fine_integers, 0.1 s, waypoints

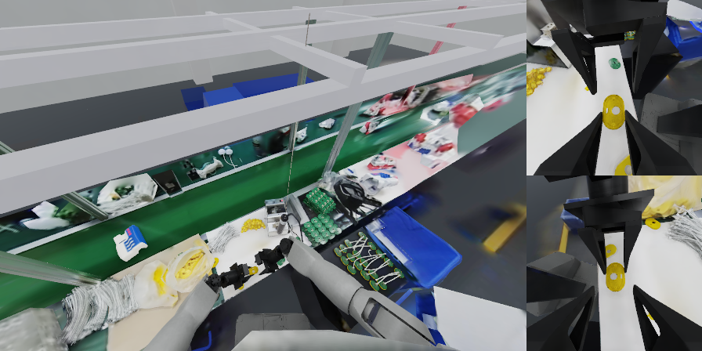R 355 83 82, -29 68 -68, 94 34 -6, 58. L 340 127 65, 32 -74 -59, -93 -35 -7, 34. Base. Camera 157 60 1028, 65 0 -76, -1 -100 0
35501,8309,8153,-13907,-19305,-5394,5838,33975,12720,6525,19867,-14270,10700,3375,0,0,0

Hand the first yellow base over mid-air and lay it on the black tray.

35378,8630,7391,-13905,-19283,-5374,5793,33973,12719,6523,19915,-14211,10776,3077,-5,-2,0
